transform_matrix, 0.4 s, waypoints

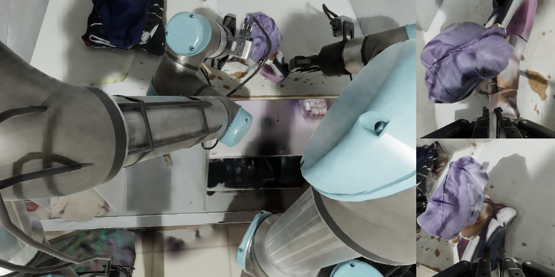R 537 -245 449, 46 51 -73, 27 -86 -43, 11. L 616 -94 458, 61 -37 -70, -64 29 -71, 10. Camera 14 13 1047, 47 -5 -88, -5 -100 3
right matrix: 0.847 0.270 0.457 0.537 -0.001 -0.860 0.510 -0.245 0.531 -0.432 -0.729 0.449; gripper: 0.011
left matrix: -0.467 -0.640 0.610 0.616 -0.882 0.290 -0.371 -0.094 0.061 -0.711 -0.700 0.458; gripper: 0.010

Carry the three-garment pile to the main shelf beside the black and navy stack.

right matrix: 0.850 0.267 0.455 0.538 -0.002 -0.861 0.509 -0.244 0.527 -0.434 -0.731 0.446; gripper: 0.003
left matrix: -0.462 -0.642 0.612 0.618 -0.885 0.288 -0.367 -0.094 0.059 -0.711 -0.701 0.453; gripper: 0.002
